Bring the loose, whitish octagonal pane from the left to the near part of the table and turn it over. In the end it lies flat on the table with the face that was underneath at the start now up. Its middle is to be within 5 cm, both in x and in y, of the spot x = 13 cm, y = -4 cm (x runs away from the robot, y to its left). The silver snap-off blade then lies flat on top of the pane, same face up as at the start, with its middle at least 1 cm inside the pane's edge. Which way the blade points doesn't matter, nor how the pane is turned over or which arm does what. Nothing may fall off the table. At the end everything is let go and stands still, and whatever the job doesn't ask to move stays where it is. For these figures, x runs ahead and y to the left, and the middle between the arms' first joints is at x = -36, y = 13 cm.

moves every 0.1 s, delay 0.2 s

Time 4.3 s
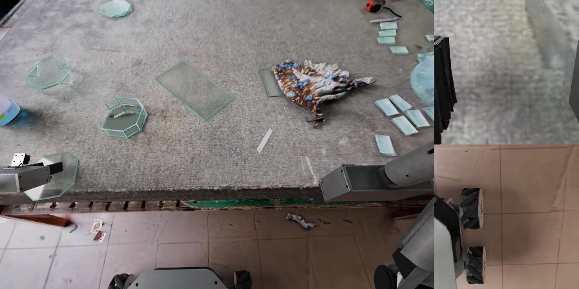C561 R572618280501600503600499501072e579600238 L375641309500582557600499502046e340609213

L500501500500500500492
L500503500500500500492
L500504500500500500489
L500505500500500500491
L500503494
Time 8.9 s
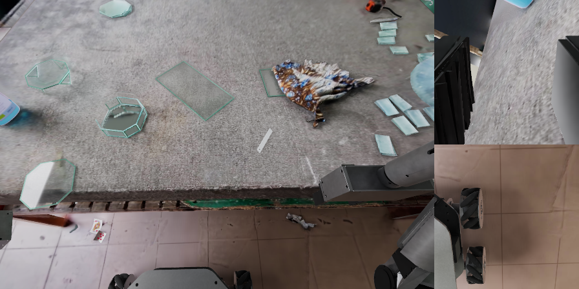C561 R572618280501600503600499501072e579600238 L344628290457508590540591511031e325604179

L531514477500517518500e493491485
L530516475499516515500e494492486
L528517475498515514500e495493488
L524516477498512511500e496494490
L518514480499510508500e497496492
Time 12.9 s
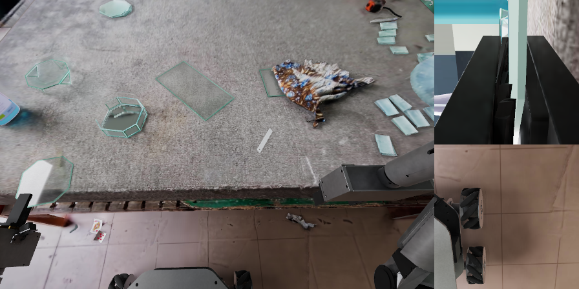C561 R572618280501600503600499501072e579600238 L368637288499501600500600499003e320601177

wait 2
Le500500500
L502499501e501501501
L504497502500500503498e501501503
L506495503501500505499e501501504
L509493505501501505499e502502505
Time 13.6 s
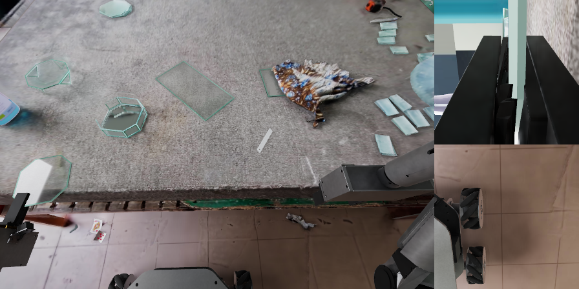C561 R572618280501600503600499501072e579600238 L369636288498501600497600499003e320601177

L511491506500501506498e501502505
L512490506500501508498e502502507
L514489506501501509498e502503508
L515487506501501510498e503503509
L517486507501502511498e503503509
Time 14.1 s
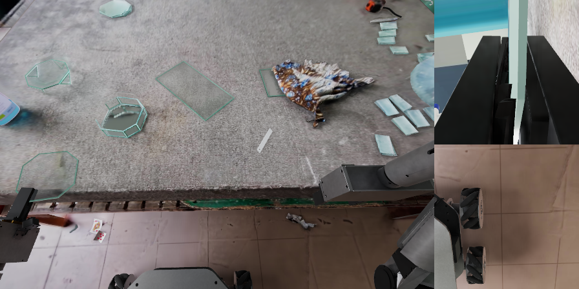C561 R572618280501600503600499501072e579600238 L374632291500500600484599500003e321602180

L518486507501502511499e503503510
L519485507501502512498e503503511
L521484506501502513498e504503511
L521483506501503513498e504503512
L522482505501503514498e503503512
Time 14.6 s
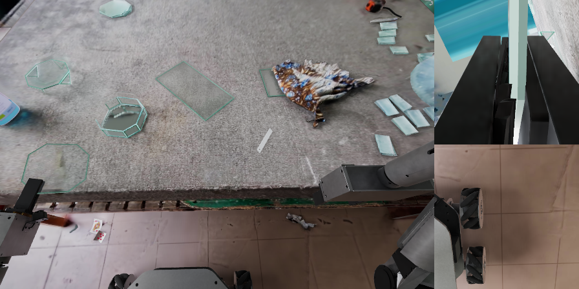C561 R572618280501600503600499501072e579600238 L384624295504499600460592502003e323604185

L523482504501503515498e504503513
L524482504501504514498e504503513
L524482503502504514498e505503513
L524482501502504515499e505502513
L524482500502505516498e504502513
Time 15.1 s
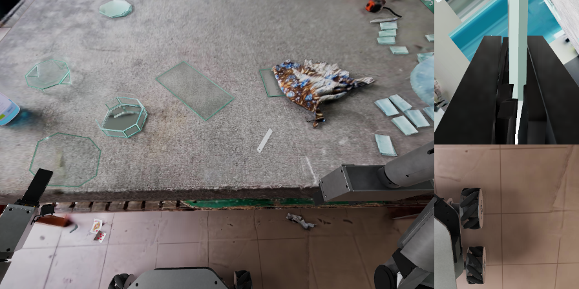C561 R572618280501600503600499501072e579600238 L397614297510499599436577507003e325605192

L524481500503505516498e504502513
L524482499503505515498e505502513
L523483497503505515498e505501512
L523483496503505515498e505501512
L522483496503506514498e504501512
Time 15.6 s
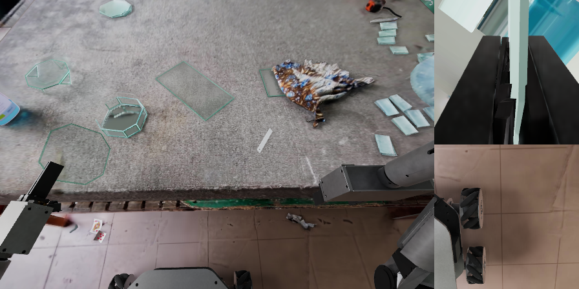C561 R572618280501600503600499501072e579600238 L411603297521500598415550518003e328606200

L521484495504506514498e504500511
L520485495504505513499e505500511
L519486494504505513498e505500511
L518486494504506512498e504500510
L517487494504505511498e503500509
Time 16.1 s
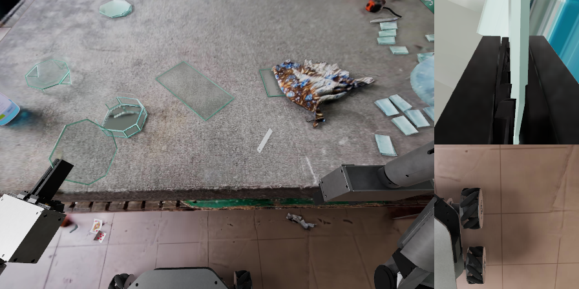C561 R572618280501600503600499501072e579600238 L422595294531500595408524530003e330607205

L514489494504504510498e504500508
L513490494504504508498e503500507
L511491495503504507498e502500506
L510493495502503506498e502500505
L507495496502502505498e502500504
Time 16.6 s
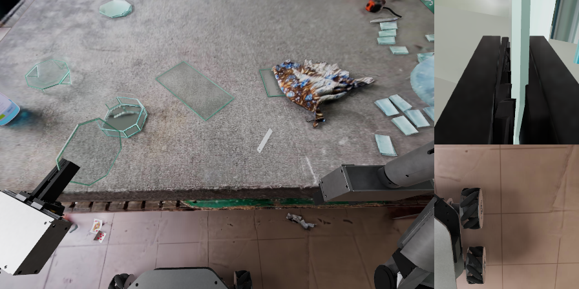C561 R572618280501600503600499501072e579600238 L428590291538500593408507538003e331606209

L505496497502502504498e500499503
L503498499e500500502
Le500500500
hold
hold
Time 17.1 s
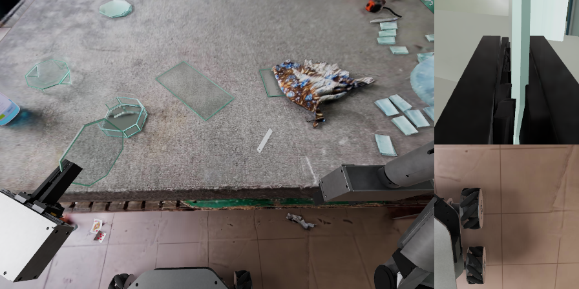C561 R572618280501600503600499501072e579600238 L431588290540500591409501540003e332606211

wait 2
L503502499501501501498e500500501
L512508498503502505498e505501504
L523515498505503510498e512502508
L534522497507505514498e517503511
L542529494509507517498e521503513
L548533492512508520498e525502516
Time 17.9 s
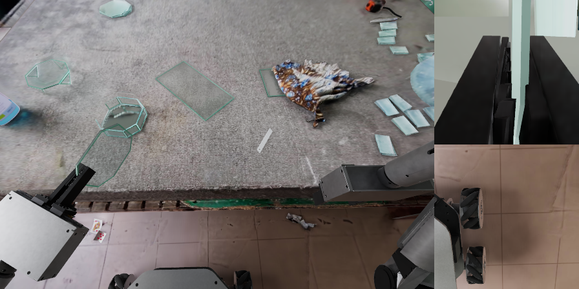C561 R572618280501600503600499501072e579600238 L443597289546500589413481545003e338607215

L552536492515509523498e529501518
L553536491517509525498e532499518
L552538491519509526498e534498518
L550538492521510526498e534496517
L545535494522510525498e533494516
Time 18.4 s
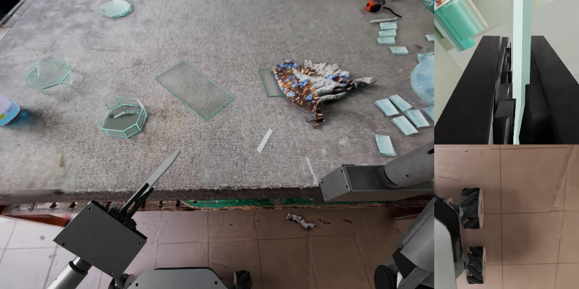C561 R572618280501600503600499501072e579600238 L471617285561499579442431544003e354606224

L540532497522509525498e532493514
L535527500522508523498e531492513
L529522503521507520498e528492511
L522518506519506518498e524492509
L518512506516505514498e519493507
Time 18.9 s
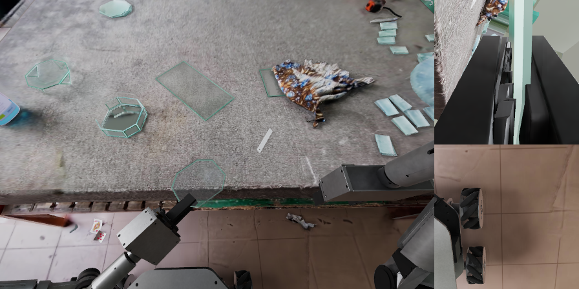C561 R572618280501600503600499501072e579600238 L490634284573500568486402515003e369603231

L512508506512503510498e515495504
L506504504507501506498e509497502
L502501501503500502498e503499501
hold
hold
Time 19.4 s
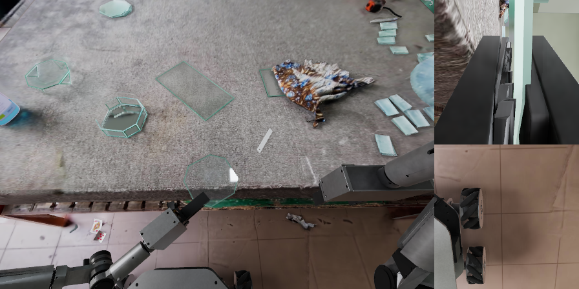C561 R572618280501600503600499501072e579600238 L495637286575500566500400500003e375601233

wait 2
L500506501
L500512501
L501513500
L501513501
L500509500
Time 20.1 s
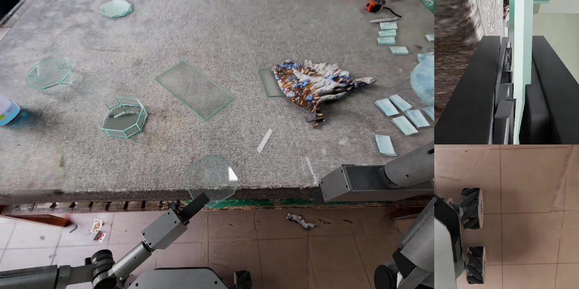C561 R572618280501600503600499501072e579600238 L494642287575500566500400500003e378601232

L500505499
L500502500500500500520
L500500500500500500520e501498504
L500500500500500500506
L502500499
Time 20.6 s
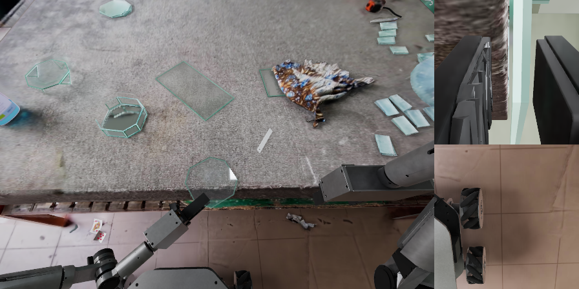C561 R572618280501600503600499501072e579600238 L495643286575500566500400500022e380601231

hold
hold
L502500494
L504500489499500501500
L505500488
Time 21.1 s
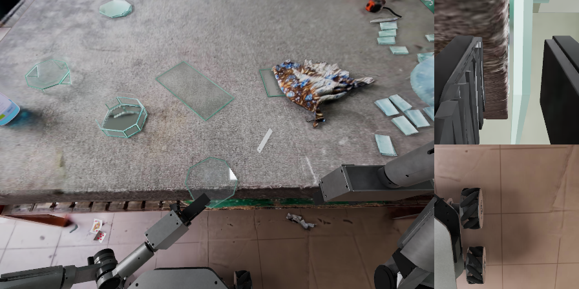C561 R572618280501600503600499501072e579600238 L496643285575500566500400500022e381601230

L505501488
L506501487499501501500
L506501487
L504501488495502505500
L504503487491503511500
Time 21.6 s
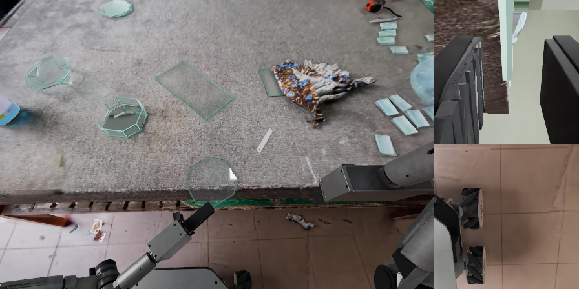C561 R572618280501600503600499501072e579600238 L499643278577504564503400502022e380602230

L502500494495502506478e491497511
L498500502499499500478e500496508
hold
hold
hold
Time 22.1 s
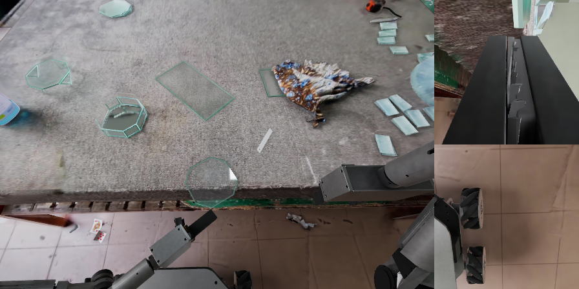C561 R572618280501600503600499501072e579600238 L500644275577513562510401508000e377601232

L500501505
L501500510
L500500511
L500500510
L500500509
L500500508
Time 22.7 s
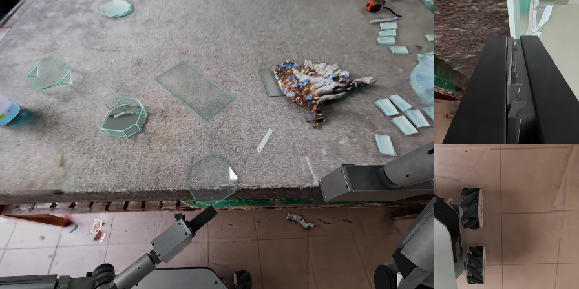C561 R572618280501600503600499501072e579600238 L500643279577513563510401509000e378600233

L500500506e502494509
L500500506e502494509
L500501505
L500500505
L500500505
